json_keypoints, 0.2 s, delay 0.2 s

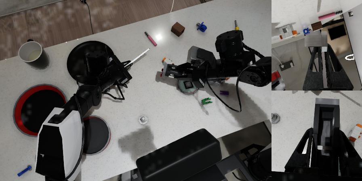R 361 -190 141, 47 62 -63, 77 -63 -4, 34. L 494 -61 75, 38 -76 -52, 92 25 30, 6. Camera 186 51 718, 29 -13 -95, -41 -91 0
{"right": {"points": [304.8, -264.7, 216.7, 340.5, -173.3, 142.4, 382.3, -207.5, 140.1]}, "left": {"points": [447.8, 30.4, 137.6, 505.4, -58.0, 78.9, 481.7, -64.5, 71.1]}}

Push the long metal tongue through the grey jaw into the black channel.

{"right": {"points": [335.7, -225.6, 199.0, 373.2, -138.2, 125.1, 390.6, -148.0, 125.1]}, "left": {"points": [452.2, 45.5, 138.9, 507.7, -49.9, 90.7, 490.1, -53.5, 81.9]}}
